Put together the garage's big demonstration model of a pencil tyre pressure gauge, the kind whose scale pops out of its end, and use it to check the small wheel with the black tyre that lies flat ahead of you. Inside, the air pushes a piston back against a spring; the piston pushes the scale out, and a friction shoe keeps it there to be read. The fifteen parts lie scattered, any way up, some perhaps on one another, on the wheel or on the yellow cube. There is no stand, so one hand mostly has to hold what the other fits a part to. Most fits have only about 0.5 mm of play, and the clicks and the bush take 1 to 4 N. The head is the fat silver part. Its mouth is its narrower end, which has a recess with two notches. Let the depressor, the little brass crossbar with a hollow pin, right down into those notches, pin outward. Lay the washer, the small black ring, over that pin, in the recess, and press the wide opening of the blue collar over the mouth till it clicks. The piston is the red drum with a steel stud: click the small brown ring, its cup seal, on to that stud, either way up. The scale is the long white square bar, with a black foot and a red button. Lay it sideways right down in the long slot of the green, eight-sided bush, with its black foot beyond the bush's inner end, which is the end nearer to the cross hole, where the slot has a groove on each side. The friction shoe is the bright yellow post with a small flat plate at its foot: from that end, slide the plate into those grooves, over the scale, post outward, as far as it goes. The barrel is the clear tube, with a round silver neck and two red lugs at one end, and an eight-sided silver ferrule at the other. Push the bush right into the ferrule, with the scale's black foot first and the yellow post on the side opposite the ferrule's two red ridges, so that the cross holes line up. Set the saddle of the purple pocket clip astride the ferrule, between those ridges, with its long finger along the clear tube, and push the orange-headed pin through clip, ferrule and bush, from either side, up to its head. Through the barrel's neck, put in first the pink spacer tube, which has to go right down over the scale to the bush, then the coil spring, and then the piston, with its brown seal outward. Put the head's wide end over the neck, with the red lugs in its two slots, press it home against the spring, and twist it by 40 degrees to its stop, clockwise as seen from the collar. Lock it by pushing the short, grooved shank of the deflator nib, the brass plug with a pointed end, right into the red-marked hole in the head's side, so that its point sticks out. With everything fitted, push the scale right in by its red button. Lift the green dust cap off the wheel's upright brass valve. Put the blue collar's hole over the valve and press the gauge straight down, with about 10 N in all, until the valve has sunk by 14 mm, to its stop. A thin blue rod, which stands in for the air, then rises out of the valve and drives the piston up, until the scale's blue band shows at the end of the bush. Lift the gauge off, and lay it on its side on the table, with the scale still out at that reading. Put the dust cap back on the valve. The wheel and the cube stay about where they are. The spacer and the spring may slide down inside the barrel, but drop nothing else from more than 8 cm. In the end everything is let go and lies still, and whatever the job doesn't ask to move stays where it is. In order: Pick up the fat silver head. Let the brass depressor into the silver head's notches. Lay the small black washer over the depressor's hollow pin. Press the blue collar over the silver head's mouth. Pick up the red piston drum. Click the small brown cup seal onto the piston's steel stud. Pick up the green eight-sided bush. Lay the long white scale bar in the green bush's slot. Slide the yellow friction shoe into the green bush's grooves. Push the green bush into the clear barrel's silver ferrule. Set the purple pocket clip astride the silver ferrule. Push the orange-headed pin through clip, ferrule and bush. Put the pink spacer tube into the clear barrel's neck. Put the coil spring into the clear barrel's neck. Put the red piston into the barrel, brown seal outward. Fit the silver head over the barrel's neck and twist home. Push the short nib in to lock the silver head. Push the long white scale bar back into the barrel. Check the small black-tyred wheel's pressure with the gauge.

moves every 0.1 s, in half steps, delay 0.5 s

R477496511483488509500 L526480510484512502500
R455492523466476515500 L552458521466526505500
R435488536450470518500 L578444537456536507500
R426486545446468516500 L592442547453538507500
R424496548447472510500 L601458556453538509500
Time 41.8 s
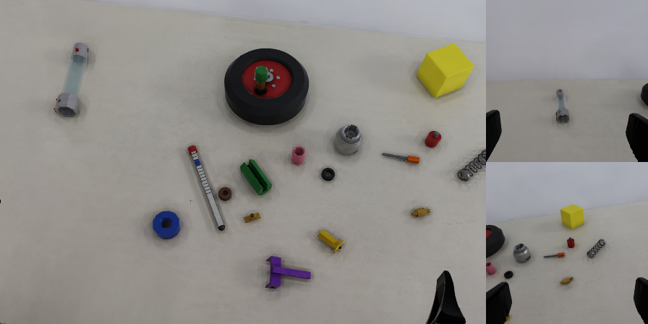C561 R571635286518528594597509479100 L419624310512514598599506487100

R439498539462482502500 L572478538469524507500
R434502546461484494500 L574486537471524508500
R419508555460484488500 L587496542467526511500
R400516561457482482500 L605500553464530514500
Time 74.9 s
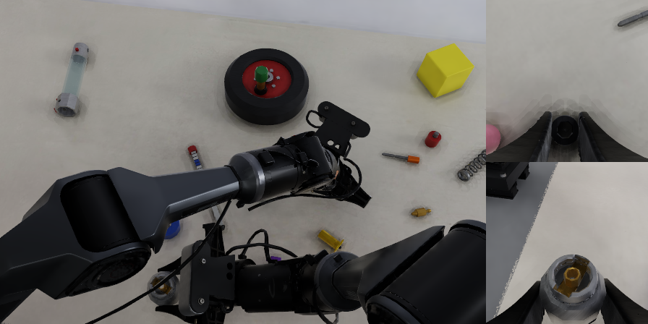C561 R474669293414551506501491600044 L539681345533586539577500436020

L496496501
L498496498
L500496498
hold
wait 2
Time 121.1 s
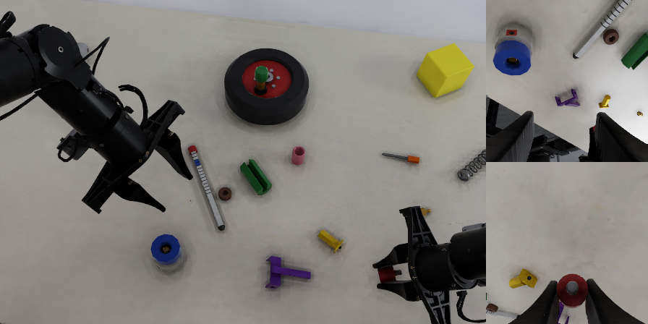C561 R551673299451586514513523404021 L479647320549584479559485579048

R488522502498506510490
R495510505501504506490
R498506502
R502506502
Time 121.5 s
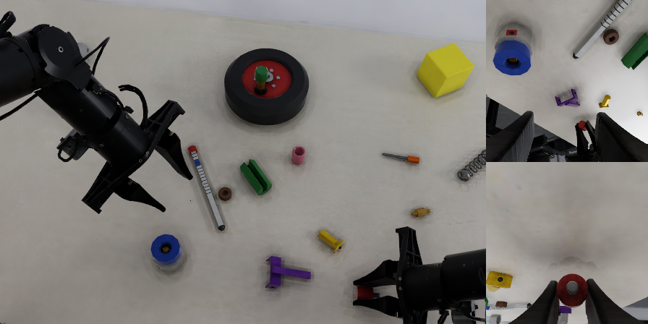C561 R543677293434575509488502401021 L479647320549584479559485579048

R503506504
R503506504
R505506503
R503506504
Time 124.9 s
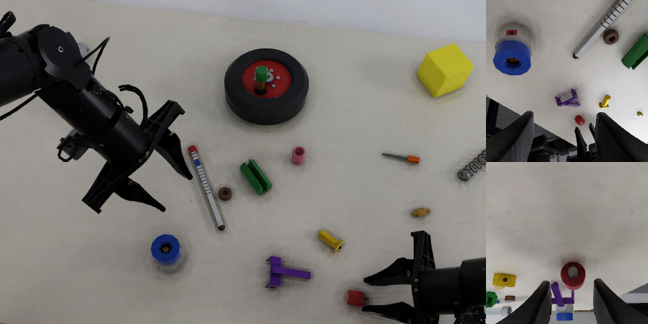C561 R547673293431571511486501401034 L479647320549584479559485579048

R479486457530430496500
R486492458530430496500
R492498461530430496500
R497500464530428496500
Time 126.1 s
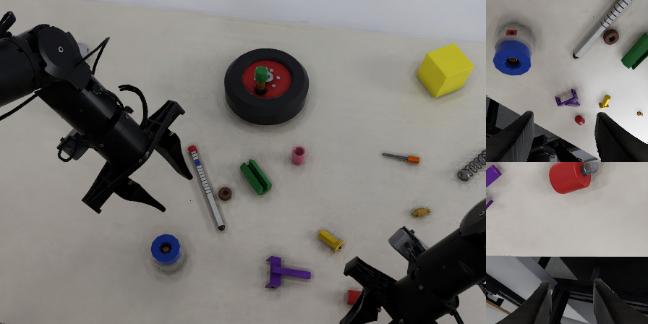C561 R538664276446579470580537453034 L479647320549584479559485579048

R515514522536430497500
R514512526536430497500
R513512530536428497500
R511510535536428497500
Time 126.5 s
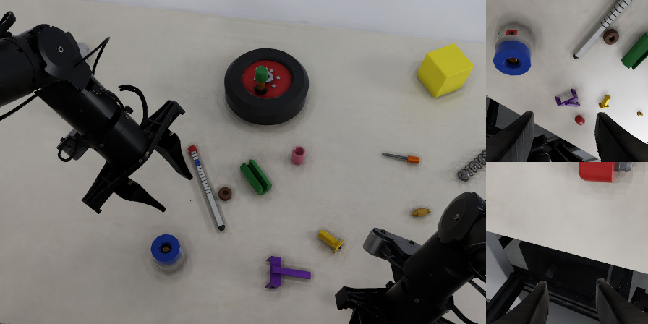C561 R540665273460584464591541493038 L479647320549584479559485579048

R508508541538428496500
R505508546538428496500
R502506552538428496500
R498504555538430496500
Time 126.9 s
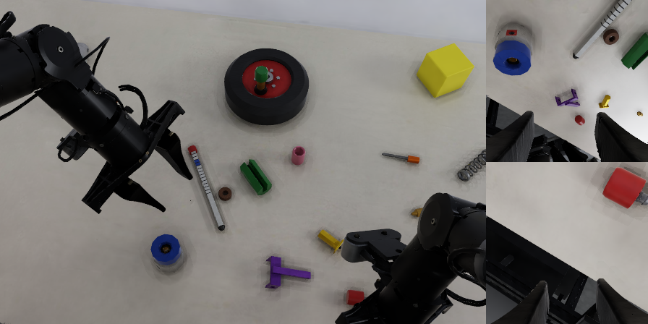C561 R542666275472590466588538529038 L479647320549584479559485579048

R493502560538430496500
R489500562538430496500
R483498565540428496500
R480498568540428496500
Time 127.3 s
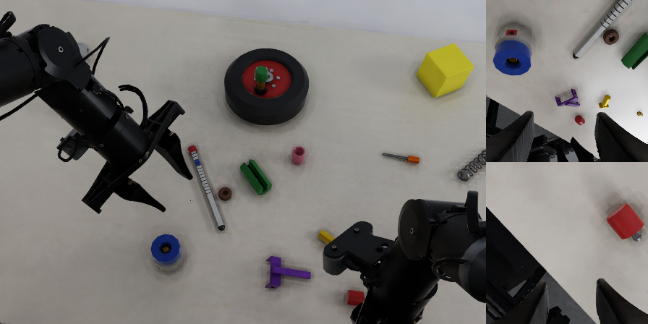C561 R544668280488596475567527569038 L479647320549584479559485579048

R481498551530450498500
R487498532518472499500
R490498518510488500500
R492500511506492501500
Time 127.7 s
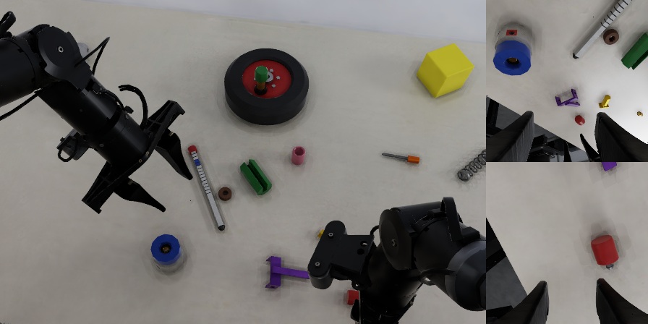C561 R544668286496599486541514590038 L479647320549584479559485579048

R492500511506494501500
R492500511507494503500
R493500509506496501500
R495500507
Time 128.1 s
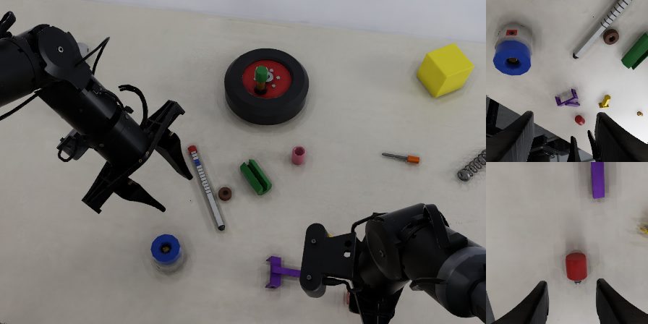C561 R543668292500600498519502598038 L479647320549584479559485579048

hold
hold
hold
hold
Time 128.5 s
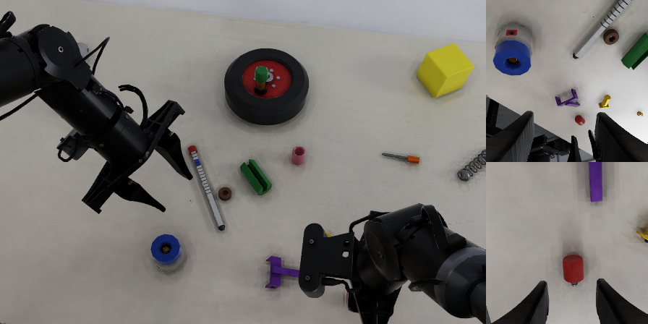C561 R542668293499600500516500599038 L479647320549584479559485579048

R502520498498500500500
R504536497
R505546495498498500500
R505546491
R505540491
R505534493496498501500
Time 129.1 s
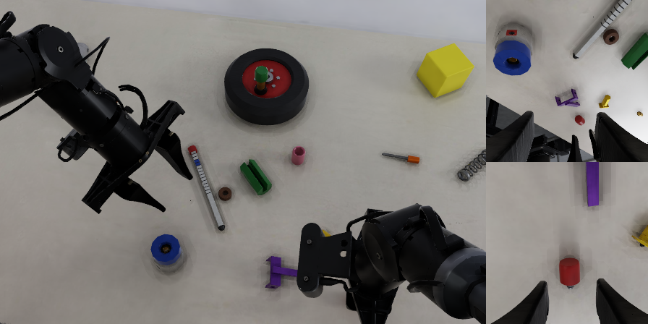C561 R542668294499600502515498599038 L479647320549584479559485579048

R505524493
R503522491
R503522491
R502526490494502499500
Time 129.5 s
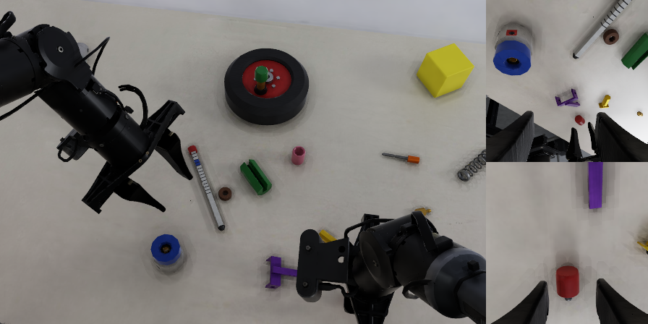C561 R542673294499600503514497599038 L479647320549584479559485579048

R502528490
R502522490
R502516490496502501489
R502512490496502501489
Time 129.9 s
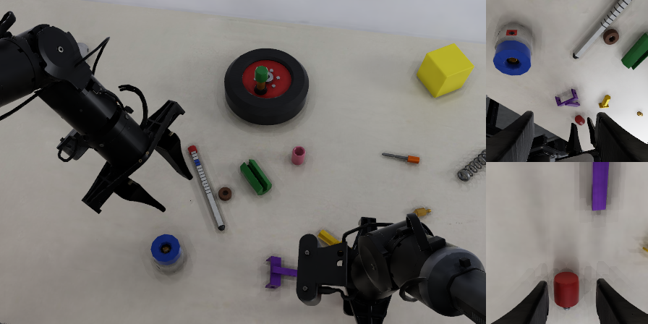C561 R542676294499600503512497599038 L479647320549584479559485579048

R502512490496502501467
R502510490494502501472
R502510490494502499479
R502508490494502499479
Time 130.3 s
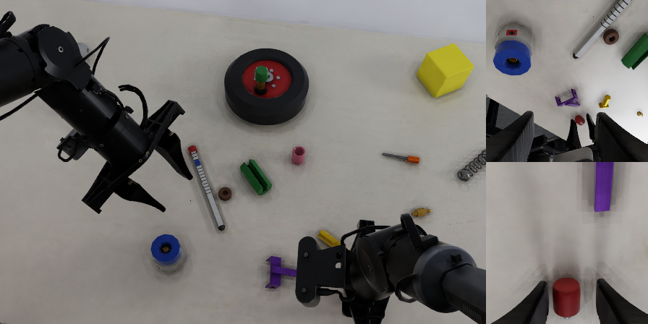C561 R542678294499600503512497599036 L479647320549584479559485579048

R500508490494502499479
R502508490
R502508490
R503508491
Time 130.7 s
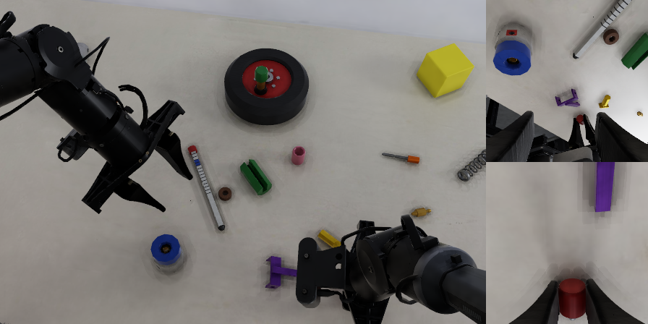C561 R542679294499600503512497599021 L479647320549584479559485579048

R503508491
R501508492
R503508491
R503508491
R501508492
R501508492
R503508491
R502480490494508501490 L502506502507514503500
R502450490494514501490 L507512503513528504500
R502448490493532507490 L507516505519538503500
R503456493494550511490 L509518503519542503500
R503472495492564513490 L507518503519542503500
R501480496490570516490 L507518505519542503500
R498482498490572516490 L507518505519542503500
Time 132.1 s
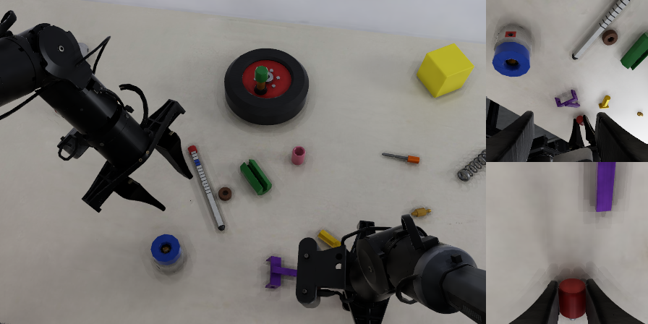C561 R542677293499600501513499599021 L480647321548585479563484576048

R496482501490572518490 L507516505519544503500
R494480503489572518490 L509516505519544503500
R493478505489572518490 L509516505519544503500
R491478505489572520490 L509518507517544504500
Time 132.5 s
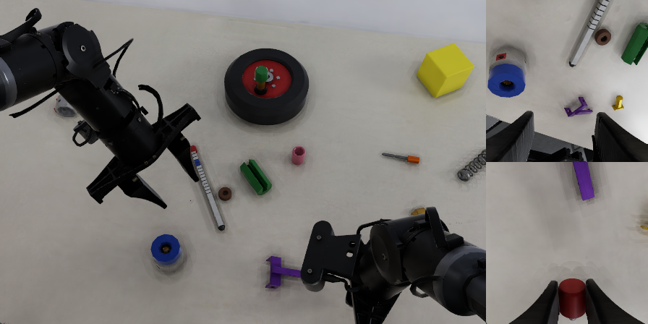C561 R543672292494600498541504591021 L481650323542588478578477558048

R491476505489572520490 L509518507517544504500
R489476508487572520490 L509516509517544504500
R489474510487570520490 L509516507517544504500
R488472512487570520490 L509516509517544504500
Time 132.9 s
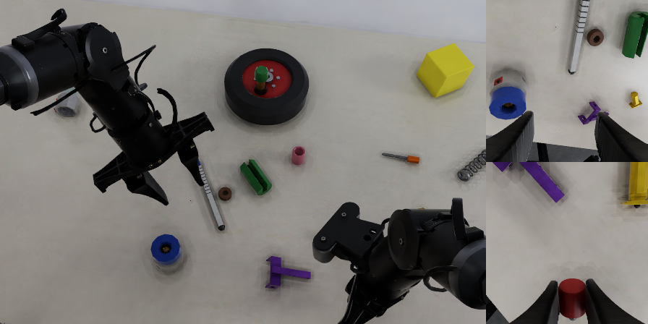C561 R542671292484599497572514568021 L482653324535591479589474536048

R488470514485570522490 L511516506517544504500
R488468516485570522490 L511516508515544504500
R489468518485568524490 L511516508514544502500
R487466520485568524490 L512516510514544502500
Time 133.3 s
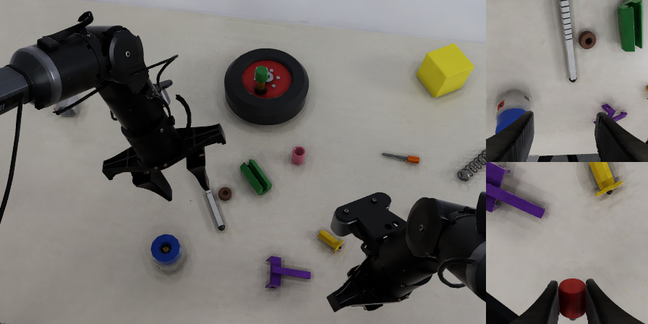C561 R541669293474597498591525534021 L484656326529593479595473512048

R487464522484568527490 L511514508515544504500
R488462526484566527490 L514514510515544504495
R490460528484566529490 L514514510515544504495
R490458530484566529490 L514514510515546504500
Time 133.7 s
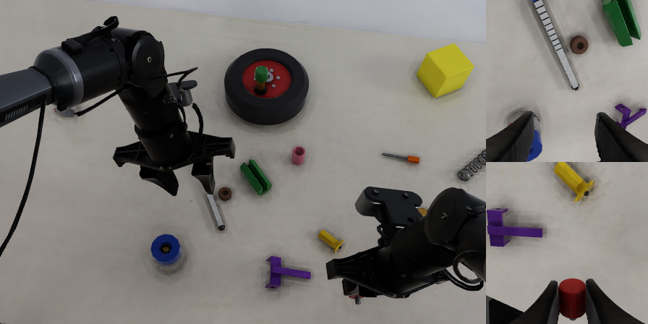C561 R540666295464593502593536495021 L485658327523595481596474487048

R493456531484566531490 L514514510515546504500
R493452533483564533490 L514514510515546504500
R495450535483564533490 L516514510513544504500
R497448537483562535490 L516514510513544506500
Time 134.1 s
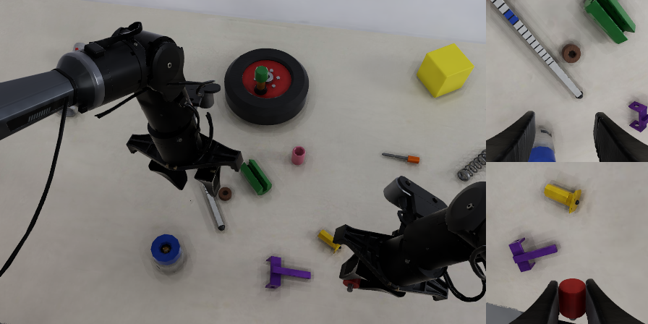C561 R539662298455589509579544459021 L487661329518597484590477463044

R500448538483562535490 L518514510513544506500
R502446540483560537490 L518512510513546506500
R504442540484560539490 L518512510513546506500
R506440542484560541490 L516512512513546506500
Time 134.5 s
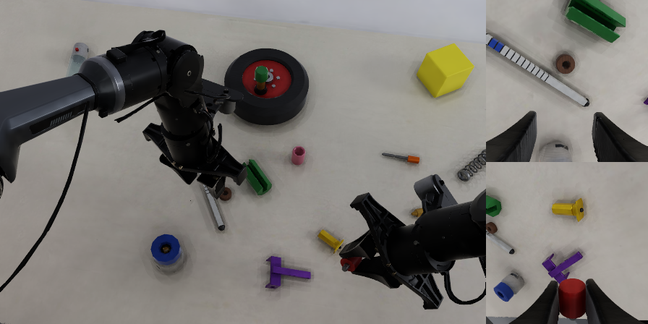C561 R538657303447583518551549429021 L489664331512598487579482441044

R508438541486558543490 L518512510511544506500
R512434543486558544490 L518512510511544506500
R517432544486556544490 L520512509511544506500
R511448531493538531490 L513508506509532505500
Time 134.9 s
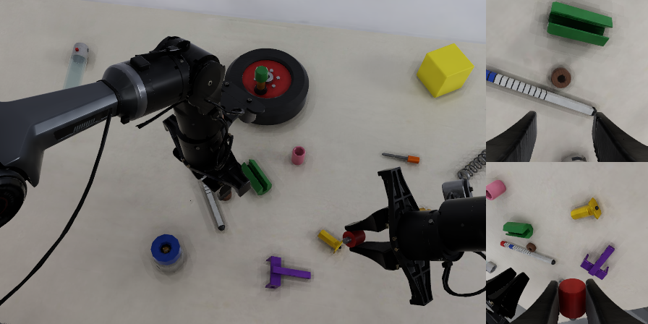C561 R539651309442576530515546412021 L492666332507599491563489423044

R505464518497518519490 L509502503505518503500
R499476506501504510490 L504500501502508502500
R496480503503500506490
R496482503
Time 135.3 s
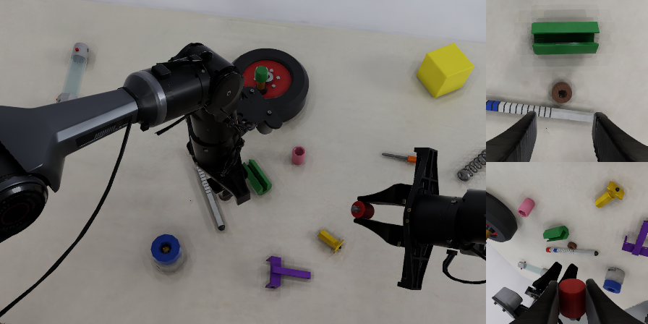C561 R542644316439566544475536410021 L495668334503600496543495410044

R496482503
R498484502
R498490500
R500494500
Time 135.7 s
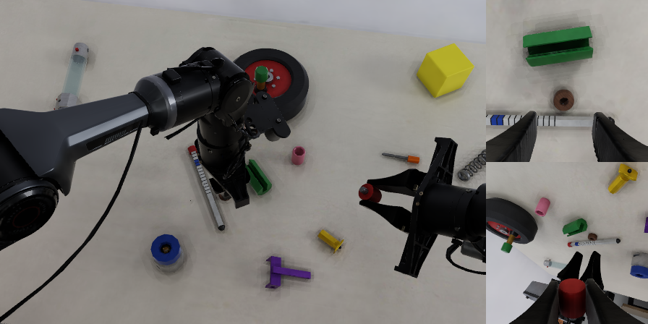C561 R543642317439563547466532412021 L495669335501600497536497407044

hold
hold
hold
hold
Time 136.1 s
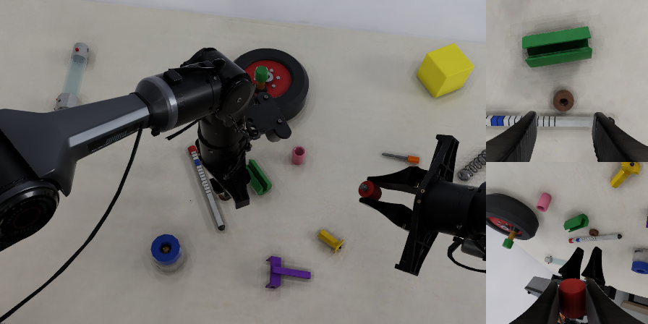C561 R542640318438562548465533412021 L496669335501600497535497407044

L498506500
L498512500
L498516500
L496520501
L496524499
L496526501
L496526503
L496524503
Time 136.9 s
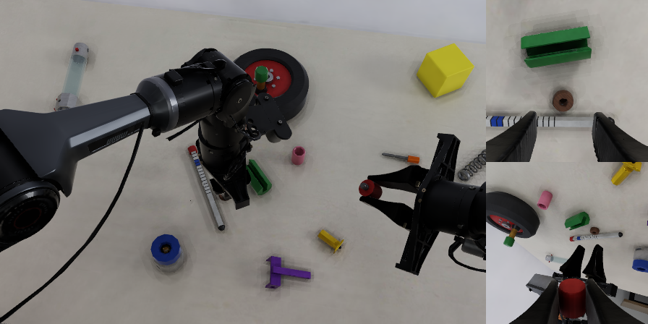C561 R542639318437562548465533412021 L496669335501600497535497406044

L496524503
L496524503
L496526503
L497526505
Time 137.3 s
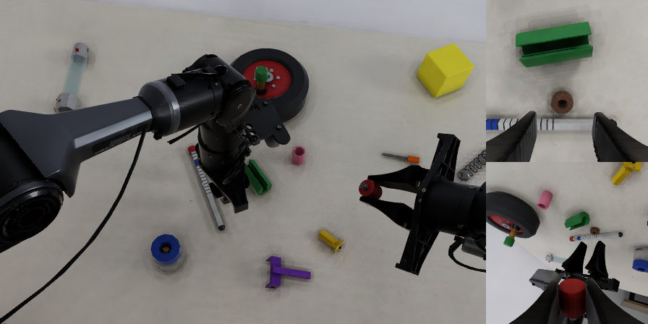C561 R542639318437562548465533412021 L495672334500600497535497406044

L497520505
L497520505
L494520503
L494524503
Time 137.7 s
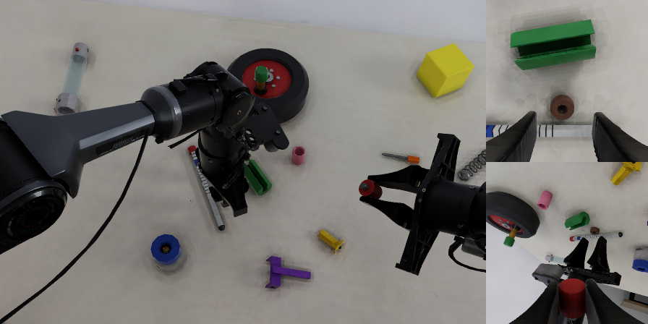C561 R542639318437562548465533412021 L495675334500600497535497406044

L494520503
L497518505
L497518505
L497520505
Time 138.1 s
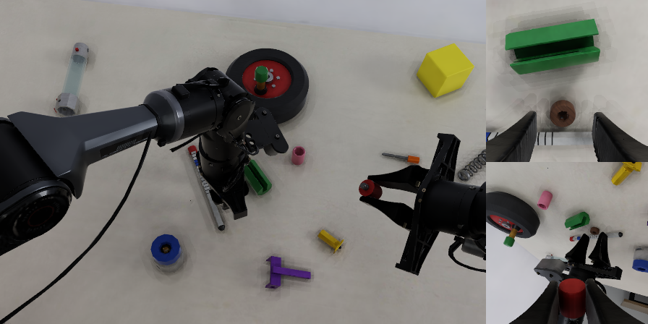C561 R542639318437562548465533412021 L495678334500600497535497406044

L497520505
L496518503
L500500500500500500500
hold
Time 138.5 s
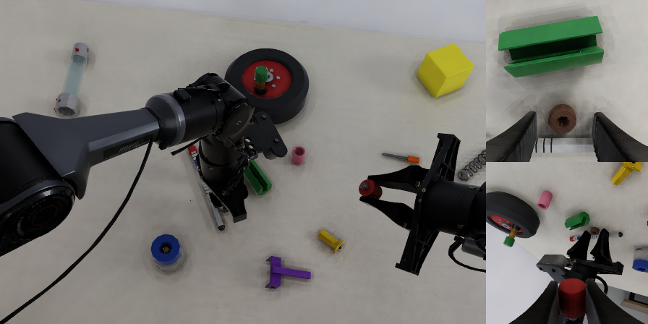C561 R542639318437562548465533412021 L495680334500600497535497406044

hold
hold
L501498506502498498460
L499494508503494495460
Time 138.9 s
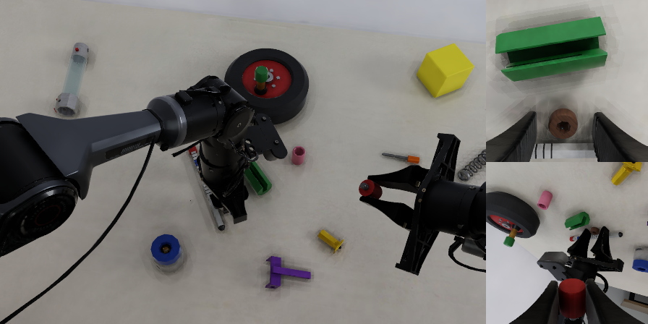C561 R542639318437562548465533412021 L495681334500600497534497406044

L499494506503496495471
L499496504501496496480
L499496504501496496480
L499496504502496498480
L499496504
L499496504
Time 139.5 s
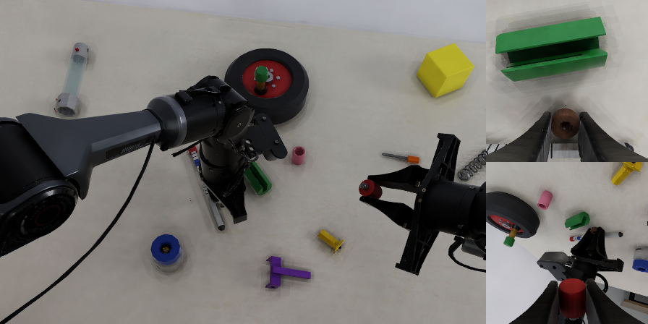C561 R542639318437562548465533412021 L495681334500600497534497406021

L501496504
L500496502
L498496502
L498496502
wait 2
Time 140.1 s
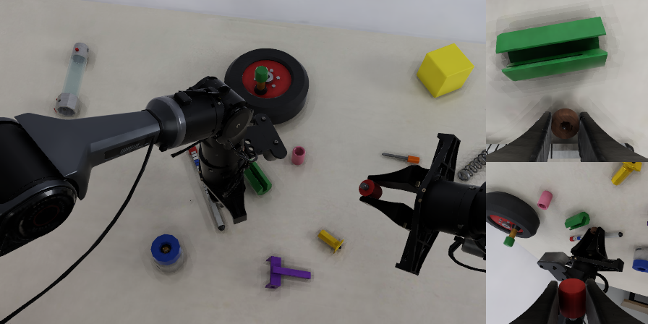C561 R542639318437562548465533412021 L495681334501600498535497406021

hold
hold
R498502500496500503490 L505464495500500498490
R496504501495498505490 L509430493499498496490
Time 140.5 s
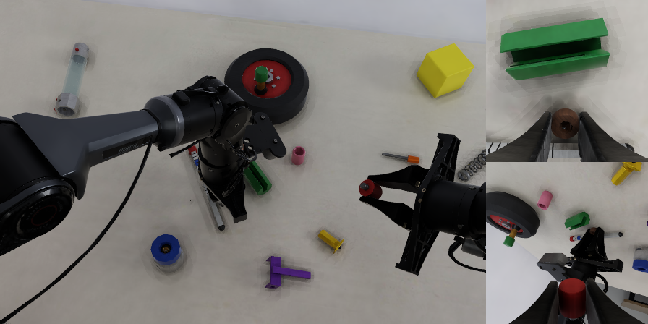C561 R542639318437562548465533412021 L495681335501600498536498407021

R496504501495498505490 L527404478498488486490
R496506499494498503490 L543396461495480479490
R498510498 L562402442487472470490
R498510498 L576410424483472464490
R498510498 L585416417476470461490
R498510498 L589418416474468459490
R498508498 L591418430473466455490
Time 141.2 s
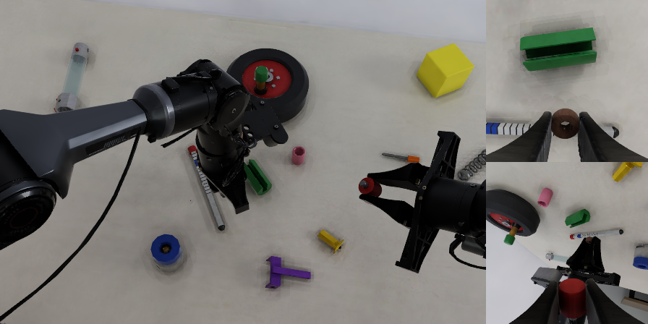C561 R542639318437561547465532412021 L497668334508600500541497409021

R497506496 L595412443477462453490
L597410461478460451490
L597408475480456450490
L591424488481458456490
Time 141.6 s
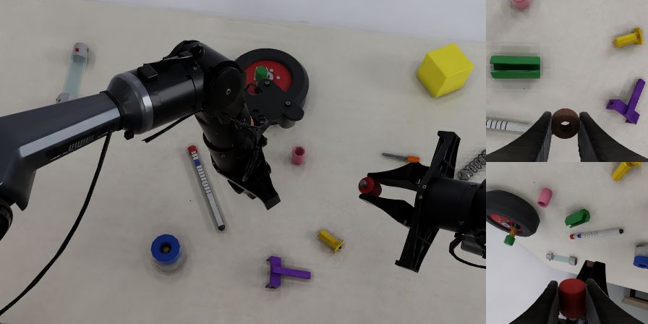C561 R542639318436561547464531412021 L509653323528596494554479419021

L587438497482460462490
L570468498488474473490
L559488499493484483490
L538502498497494490490
